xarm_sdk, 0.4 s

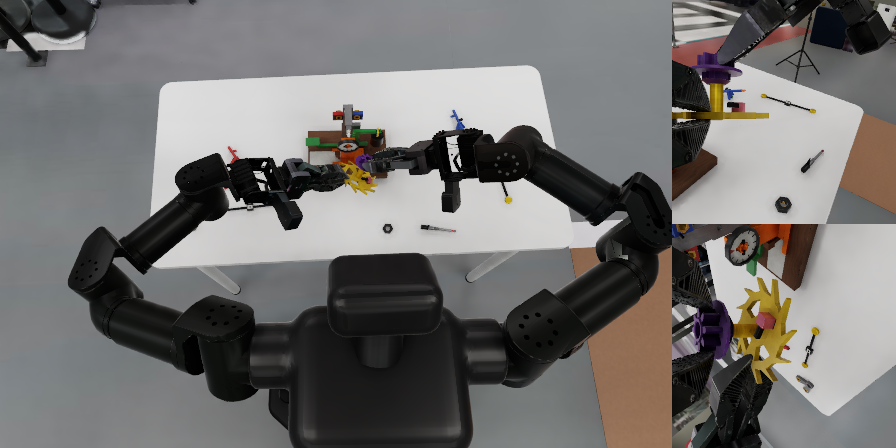R 447 -22 252, 21 80 -56, -63 55 55, 38. L 417 37 224, 22 -83 -51, -38 41 -83, 6. Camera -24 57 1250, 30 0 -95, -2 -100 -1
right.set_servo_cartesian([447.0, -21.9, 252.3, 135.5, 38.8, -162.4])
right.set_gripper_position(337)
left.set_servo_cartesian([416.6, 37.3, 223.8, -121.5, -13.1, -157.0])
left.set_gripper_position(55)

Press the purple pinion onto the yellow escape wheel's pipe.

right.set_servo_cartesian([445.3, -20.7, 250.7, 135.5, 38.8, -162.4])
right.set_gripper_position(0)
left.set_servo_cartesian([416.7, 37.4, 223.7, -121.5, -13.1, -156.9])
left.set_gripper_position(0)
